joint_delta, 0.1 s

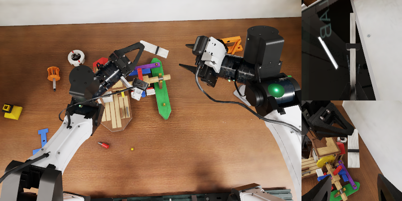R joints 10 77 78 -32 -41 -45, 353 -76 371, 51 76 -40, 85 -38 37, 47. L joints -15 87 48 47 34 110, 409 42 334, 65 -75 11, 37 18 -91, 4. Camera 19 32 914, 37 -2 -93, -4 -100 0

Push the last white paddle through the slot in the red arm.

R500500500500500500501 L488471496519494508496
